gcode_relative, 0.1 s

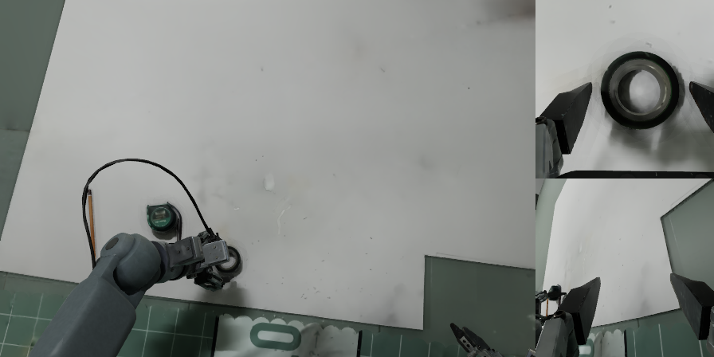R 104 -318 116, 79 38 -48, -16 -62 -76, 60. L 289 123 20, 8 -49 -87, -99 -17 0, 77. Camera 138 49 1199, 26 -2 -96, -9 -100 0

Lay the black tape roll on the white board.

T1 G91 G1 X0.0 Y0.0 Z0.0 A0.0 B0.0 C0.0 S60.2
T2 G91 G1 X-0.6 Y7.0 Z18.0 A0.5 B-0.1 C0.0 S86.4
